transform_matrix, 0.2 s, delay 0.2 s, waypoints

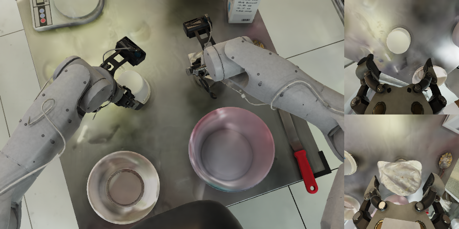R 548 -241 92, 34 0 -94, 4 -100 1, 121. L 535 5 145, 19 -28 -94, -86 -51 -2, 120. Camera 176 -8 1159, 24 -8 -97, -32 -95 0
right matrix: 0.939 0.036 0.343 0.548 0.039 -0.999 0.000 -0.241 0.343 0.013 -0.939 0.092; gripper: 0.121
left matrix: 0.472 -0.862 0.185 0.535 -0.817 -0.507 -0.276 0.005 0.331 -0.021 -0.943 0.145; gripper: 0.120

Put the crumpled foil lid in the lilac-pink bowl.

right matrix: 0.938 0.036 0.346 0.547 0.038 -0.999 0.003 -0.241 0.346 0.011 -0.938 0.093
left matrix: 0.473 -0.861 0.186 0.547 -0.816 -0.508 -0.277 -0.001 0.333 -0.020 -0.943 0.137; gripper: 0.121
